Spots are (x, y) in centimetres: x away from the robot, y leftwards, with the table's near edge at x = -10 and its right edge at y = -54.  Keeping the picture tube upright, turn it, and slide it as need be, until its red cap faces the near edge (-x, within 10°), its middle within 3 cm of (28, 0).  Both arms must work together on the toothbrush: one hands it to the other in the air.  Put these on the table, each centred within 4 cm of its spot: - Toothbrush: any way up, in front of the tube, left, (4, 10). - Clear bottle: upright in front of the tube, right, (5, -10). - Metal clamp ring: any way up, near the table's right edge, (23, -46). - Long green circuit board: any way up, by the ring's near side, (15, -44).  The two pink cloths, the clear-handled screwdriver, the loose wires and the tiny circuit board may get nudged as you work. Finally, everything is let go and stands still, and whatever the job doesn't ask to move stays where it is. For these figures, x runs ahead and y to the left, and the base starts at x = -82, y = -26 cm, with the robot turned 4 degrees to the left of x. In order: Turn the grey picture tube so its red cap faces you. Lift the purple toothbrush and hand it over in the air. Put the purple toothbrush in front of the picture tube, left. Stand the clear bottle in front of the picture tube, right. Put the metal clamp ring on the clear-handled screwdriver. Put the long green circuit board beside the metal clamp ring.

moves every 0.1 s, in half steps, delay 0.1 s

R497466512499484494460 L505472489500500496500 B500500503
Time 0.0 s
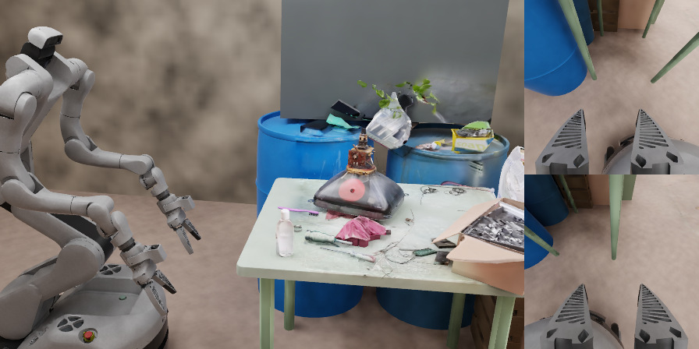C520 R425762650550587496489501401119e306657672 L434764761549587492486498401119e319657786 E500530

R494432523501468488460 L510444481499500492500
R485406530498456482460 L512410466499498488500
R480394534498448480471 L514390462500498484500
R480386540498444478479 L517380456498498482500
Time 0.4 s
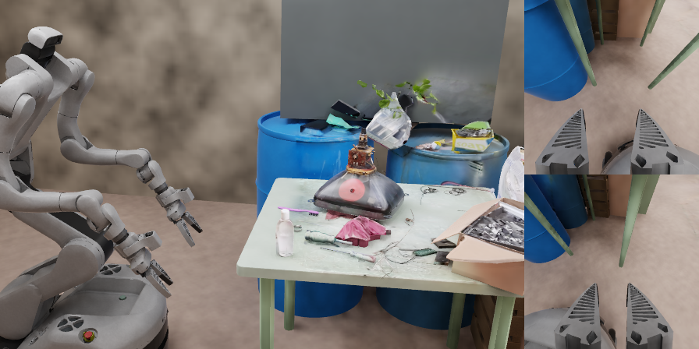C520 R425747656558581508512501401058e297656661 L437750757555583491487499401119e315657784 E500530

R480386538498444478500 L516382458498498482500
R480386536498444478500 L518382458500498482460
R482384536498444478500 L518380458500496482460
R482384540498444478500 L519380456498496482476
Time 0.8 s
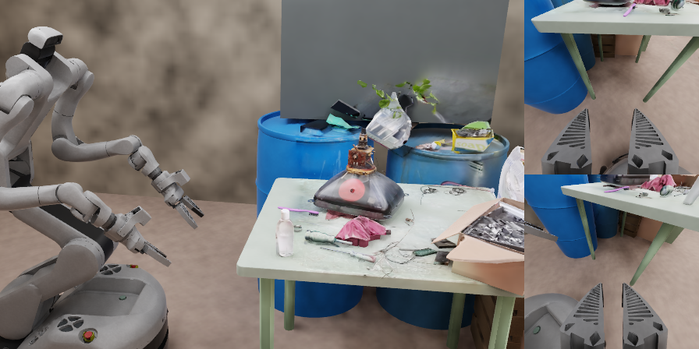C520 R423723665562572532549496413044e286651640 L441726747565575492487500401087e310657779 E500530

R482386542498446478500 L519380456498498482500
R483386544500446478500 L519382456498498480500
R483384544500444478500 L521382453498496478500
R482384542498444478500 L523382451498496478500
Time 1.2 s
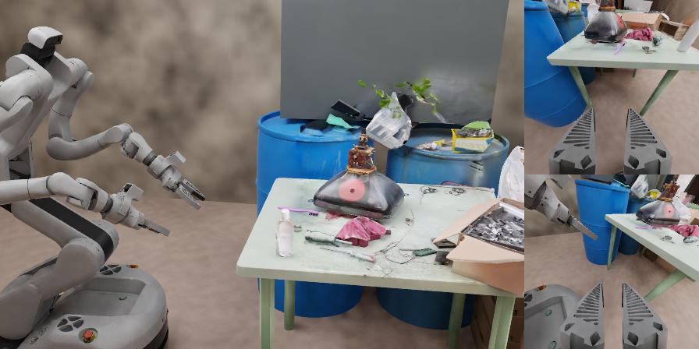C520 R420699674556562555577486437044e286643624 L445702737575566492489500401075e309657773 E500530

R486384540498444478500 L525380451498496478500e514502478
R490382537499446476500 L527380451499496476500e520502482
R494380533499446474500 L528380445499498474500
R495394529498454478500 L528380445499496472500
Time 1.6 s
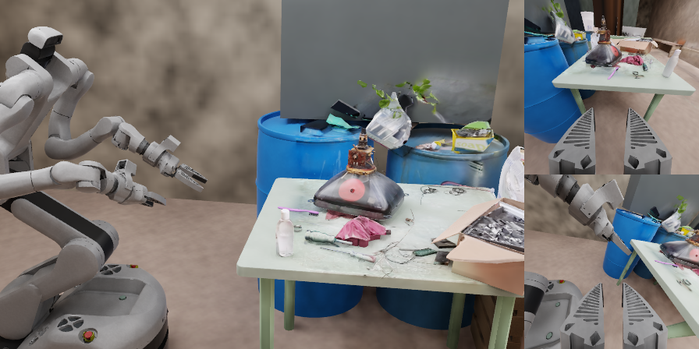C520 R416676684539555574592474471044e296638613 L449678726584553492491501400075e311657768 E500530

R501408524498460480500e575460446 L528380443497496472500
R502448514499478490500e543456453 L529386436497496470500
R506484495497494494500 L531388436499496470500
L529394431499496468500e551504486
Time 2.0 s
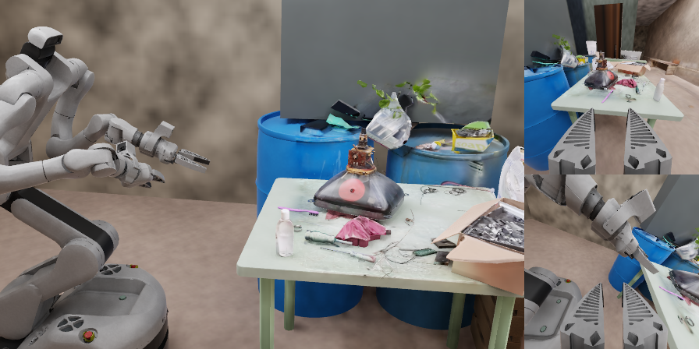C520 R415661688527552581593464491044e307633605 L455655714593535494493501400075e316657763 E500530

Re500474480 L530394428496496466500e559502488
Re501468476 L526418439497498472500
R496506498 L519436452500498478500
L512464477501498488500
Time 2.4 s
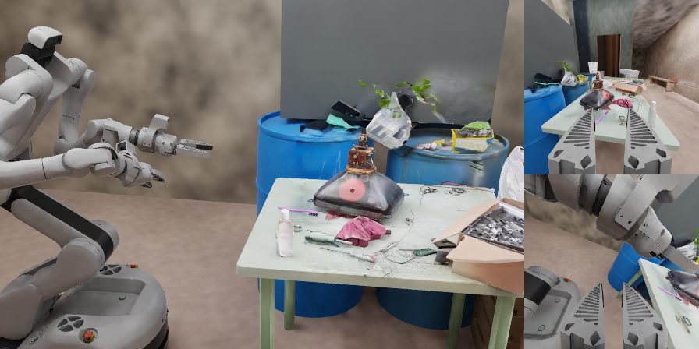C520 R415661688528552581593463491044e307629603 L460638701599516496496500400075e324657760 E500530

L505484493
L502494502
L500496502
L500496502
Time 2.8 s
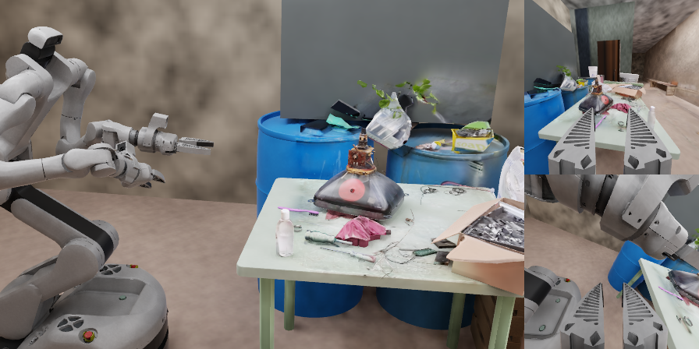C520 R415661688528552581593463492044e306629602 L461635698599513496496501400075e326657759 E500530

L500496502
hold
B505499502
B510499504
B514498505
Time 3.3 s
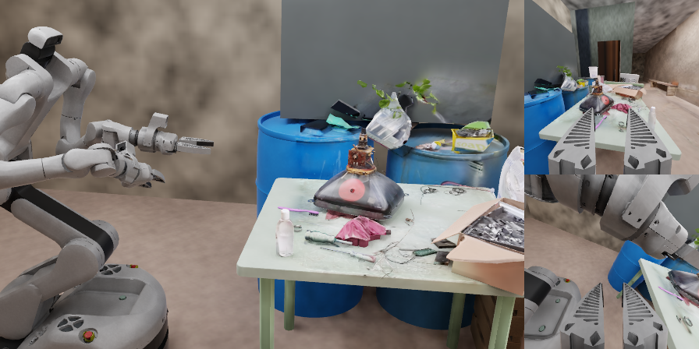C520 R415661688528552581593463491045e307629602 L461635699599513496496501400075e327657758 E500530

B518498506
B520497506
B521496506
B522496506
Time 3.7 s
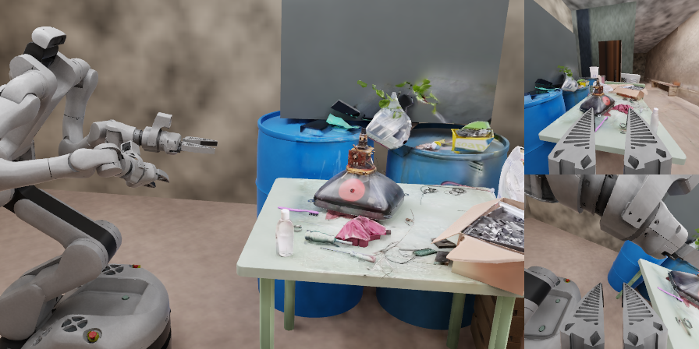C520 R419661689527551581593463492045e311629601 L464635700599513498497501400075e330657758 E500530

B522495506
B522495506
B522495506
B521495506
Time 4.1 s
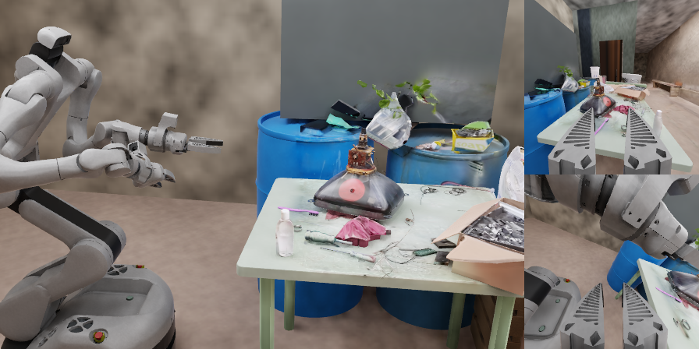C520 R424661689526551582593463494045e318629600 L470635701599513499499501400075e334657757 E500530

B521496506
B521496506
B521496506
B521496506
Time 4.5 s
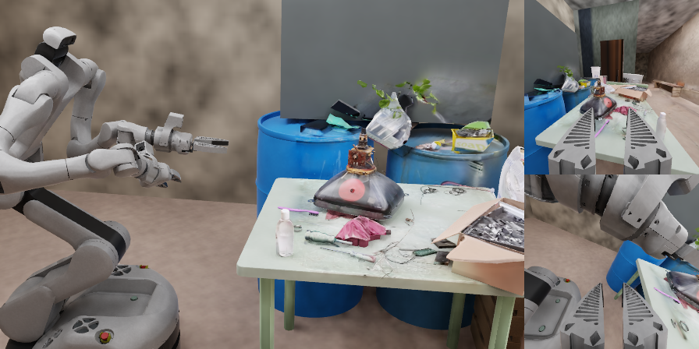C520 R429661689525551582593463495045e324629599 L474635701599513500500501400075e338657756 E500530

B521495506
B522495506
B522495506
B522495506
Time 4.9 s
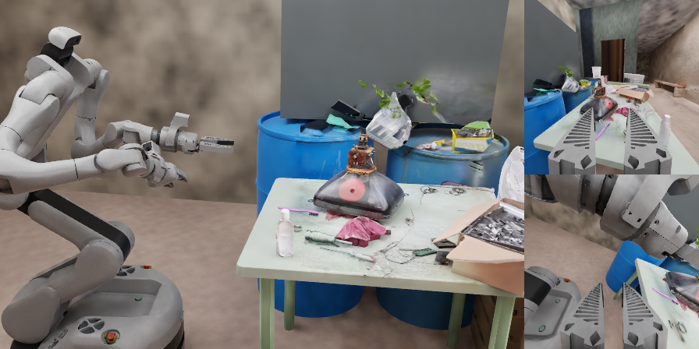C520 R434661689524551582593463496045e330629598 L479635702599513501501501400075e343657755 E500530

B522495506
B521495507
B521496506
B521496506
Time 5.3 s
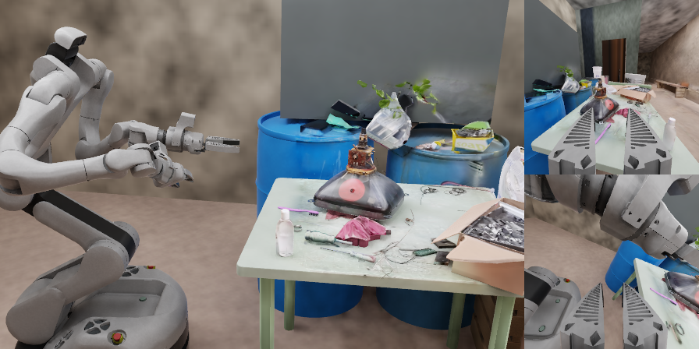C520 R439661689523551583593463497045e336629597 L484635703599513502502501400075e347657754 E500530

B521496506
B521495506
B521495506
B521495506
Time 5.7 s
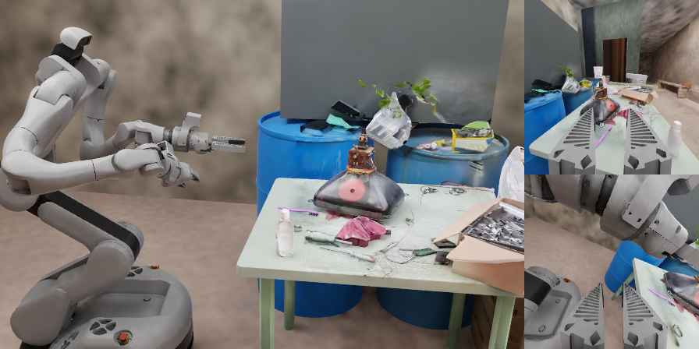C520 R444661690522551583593463498045e342629596 L489635704599513503503501400075e351657754 E500530

B522495506
B522495506
B522495506
B522495506
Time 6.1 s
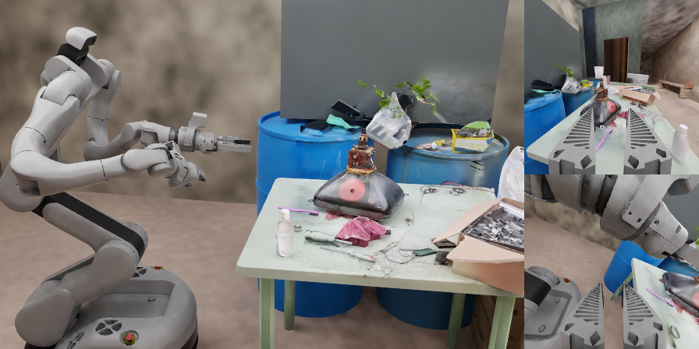C520 R450661690521551583593463499045e349629595 L494635704599513505505501400075e356657753 E500530

B521496507
B521496506
B521496506
B521495506
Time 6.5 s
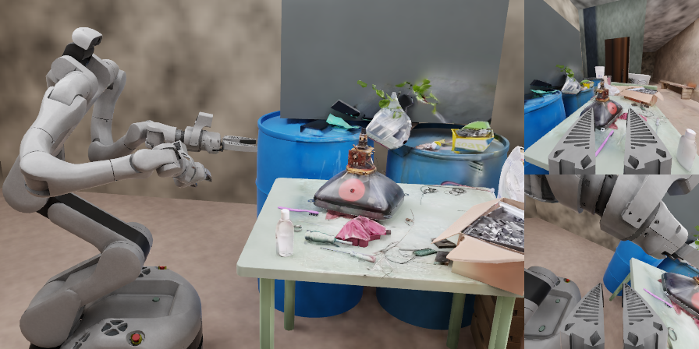C520 R455661690520551583593463500045e355629595 L499635705599513506506501400075e360657752 E500530

B521495506
B521495506
B521495506
B521495506
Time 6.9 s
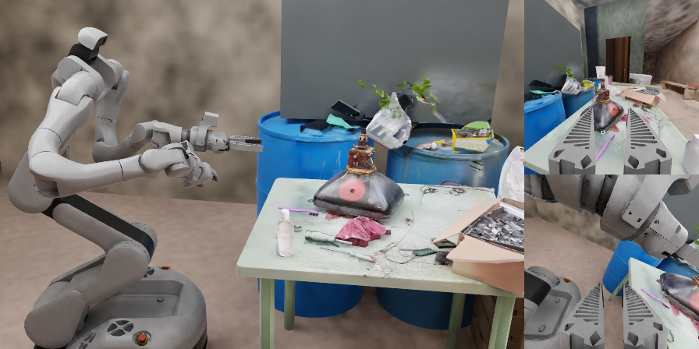C520 R460661691519551584593463501045e361629594 L504635706599513507507501400075e364657751 E500530

B521495506
B521495506
B522496507
B522496506
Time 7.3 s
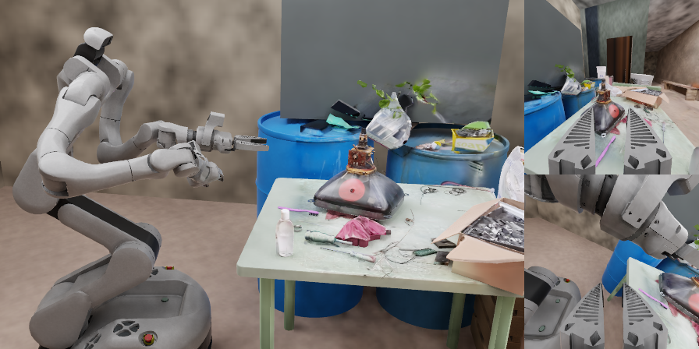C520 R465661691518551584593463502045e367629593 L509635707599513508508501400075e369657751 E500530

B522496506
B521496506
B521496506
B521496506
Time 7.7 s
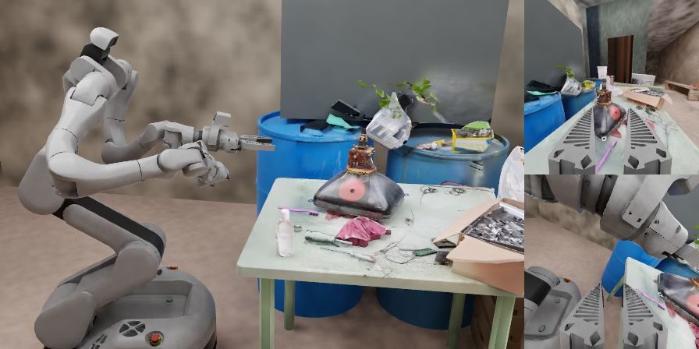C520 R470661692517551584593463503045e374629593 L514635709599513509509501400075e373657750 E500530

B521496506
B521496506
B521496506
B521496506
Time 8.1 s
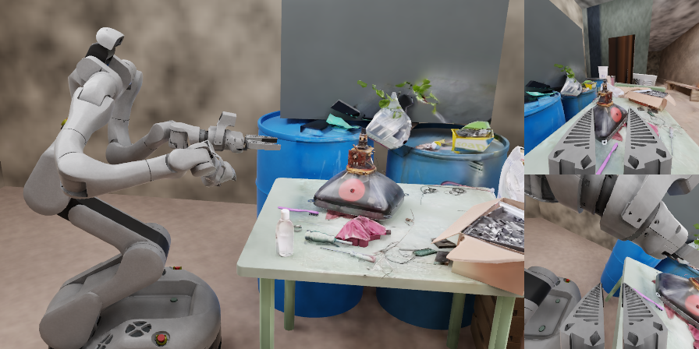C520 R475661693516551584593463505045e380629592 L519635710599513510510501401075e378657750 E500530

B521496506
B522496506
B522496506
B522496506
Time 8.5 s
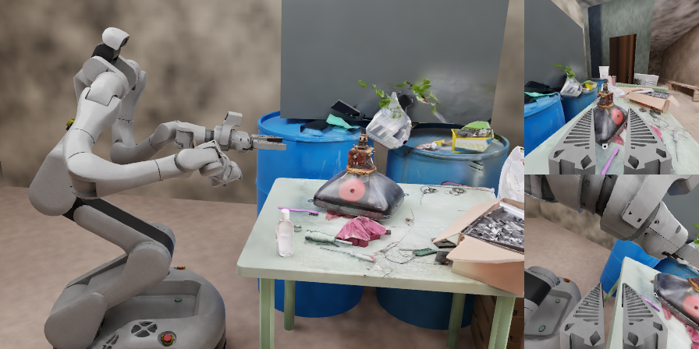C520 R480661693515551584593463506045e386629592 L524635711599513512512501401075e382657749 E500530

B522496507
B521496507
B521496506
B521497506
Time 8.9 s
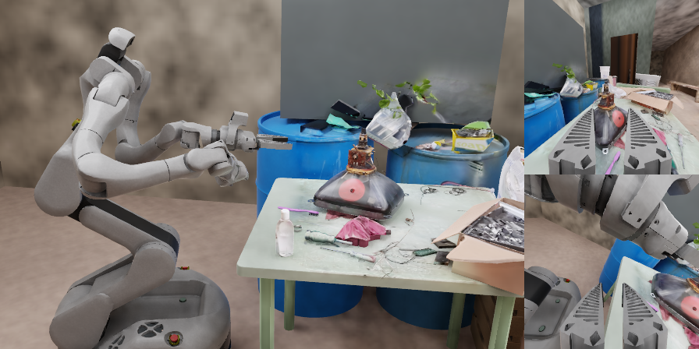C520 R485661694514551585593463507045e393629591 L529635712598513513513501401075e386657749 E500530

B521497506
B521497506
B521497506
B522497506
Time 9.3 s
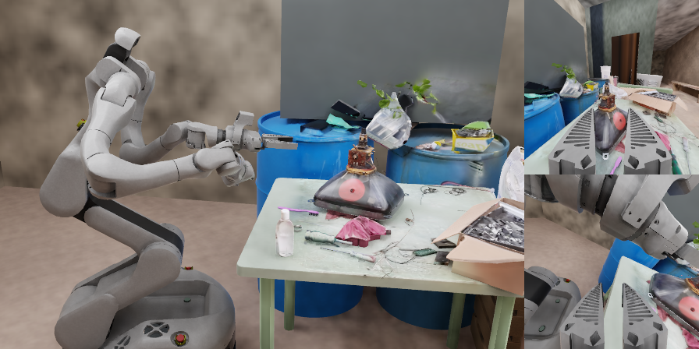C520 R490661695513551585593463508045e399629591 L533635713598513514514501401075e391657748 E500530

B522498506
B522498506
B522498506
B522498506
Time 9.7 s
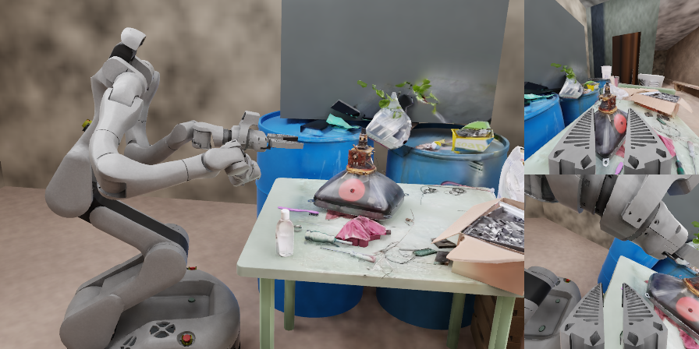C520 R495661695512551585593463509045e405629590 L538635714598513515515501401075e395657748 E500530

B522499506
B522499506
B522499506
B522499506
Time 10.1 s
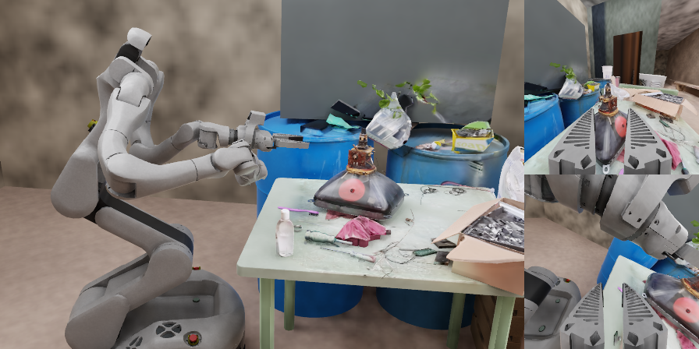C520 R500661696511551585592463510045e411629590 L543635716598513516516501401075e400657747 E500530

B522499506
B522499506
B522499506
B521499506
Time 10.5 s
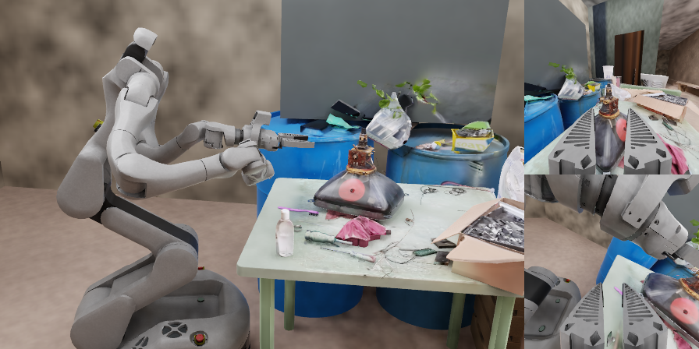C520 R505661697510551585592463511045e418629590 L548635717598513518518501402075e404657747 E500530

B521499506
B521499507
B522499506
B522499506
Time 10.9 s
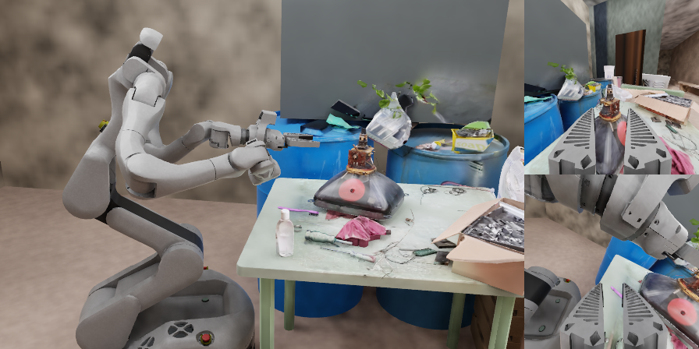C520 R510661698509551585592463512045e424629590 L553635719597513519519501402075e408657747 E500530

B522499506
B522499506
B522499506
B522499506
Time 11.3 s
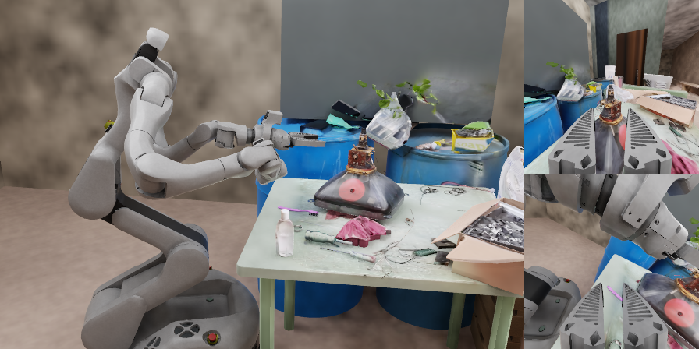C520 R515661699508551585592463513045e430629590 L557635721597513520520501402075e413657747 E500530

B522499506
B522499506
B522499507
B522499506
